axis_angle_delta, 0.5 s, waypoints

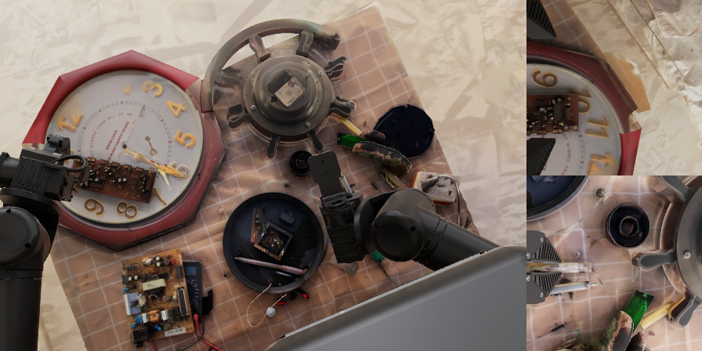R 226 -162 19, 24 -19 -95, -11 -98 17, 10. L 453 344 125, 14 20 -97, 82 -57 0, 108. Camera 166 37 992, 17 -7 -98, -38 -92 0

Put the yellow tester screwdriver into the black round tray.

right position: 0.0 0.2 2.4; rotation: -0.19 -0.17 0.97 0.3; gripper: 0.0
left position: 0.0 0.0 0.0; rotation: -0.49 0.32 -0.81 0.1
